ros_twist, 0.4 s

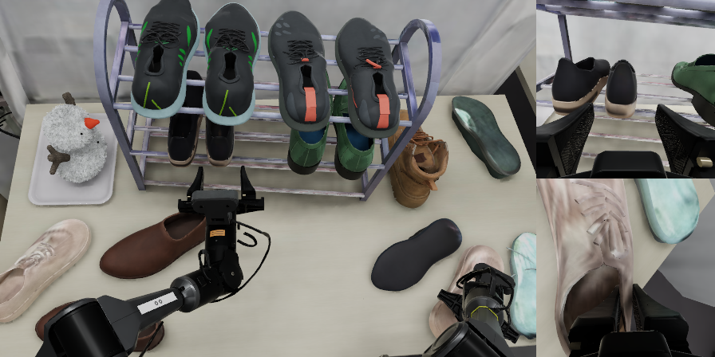R 118 -545 67, -6 -43 -90, -64 -67 37, 13. L 400 7 237, 99 -2 -11, -2 -100 6, 76. Camera -3 6 1046, 43 -10 -90, -5 -99 9

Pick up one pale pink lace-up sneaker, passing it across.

right_twist: {linear: {x: -0.002, y: 0.000, z: 0.061}, angular: {x: 0.00, y: 0.00, z: 0.00}}
right_gripper: {position: 0.000}
left_twist: {linear: {x: 0.000, y: 0.000, z: 0.000}, angular: {x: 0.00, y: 0.00, z: 0.00}}
left_gripper: {position: 0.076}
